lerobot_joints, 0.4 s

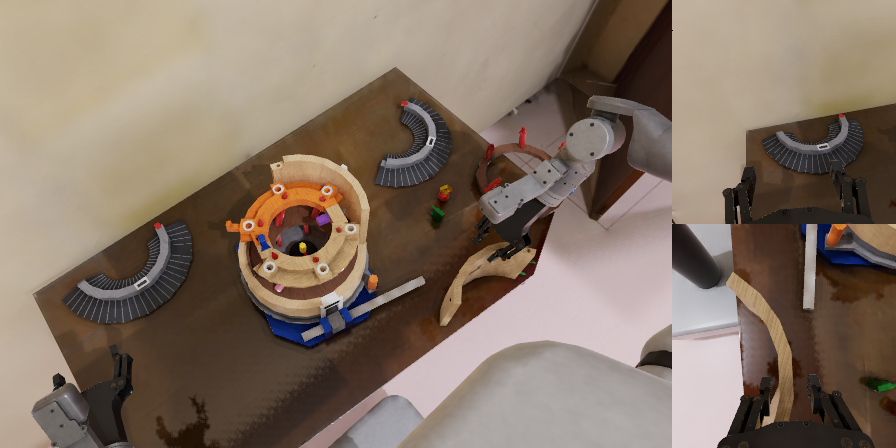R joints 99 102 -128 -98 22 -9 61, 243 -399 135, 8 49 -87, 99 -15 1, 34. L joints -14 68 56 -121 -58 -9 42, 469 216 214, 96 -15 -25, -16 -99 -1, 72. Camera 130 48 901, 37 -31 -88, -65 -76 0
{"right_j1.pos": 99.0, "right_j2.pos": 102.1, "right_j3.pos": -128.3, "right_j4.pos": -98.5, "right_j5.pos": 21.9, "right_j6.pos": -9.0, "right_j7.pos": 60.8, "right_grip.pos": 47, "left_j1.pos": -13.5, "left_j2.pos": 67.5, "left_j3.pos": 56.1, "left_j4.pos": -120.6, "left_j5.pos": -58.1, "left_j6.pos": -8.7, "left_j7.pos": 41.6, "left_grip.pos": 100}

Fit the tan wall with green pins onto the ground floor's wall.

{"right_j1.pos": 97.9, "right_j2.pos": 99.1, "right_j3.pos": -131.8, "right_j4.pos": -98.2, "right_j5.pos": 22.5, "right_j6.pos": -9.1, "right_j7.pos": 56.1, "right_grip.pos": 48, "left_j1.pos": -13.5, "left_j2.pos": 67.5, "left_j3.pos": 56.1, "left_j4.pos": -120.6, "left_j5.pos": -58.1, "left_j6.pos": -8.7, "left_j7.pos": 41.6, "left_grip.pos": 100}
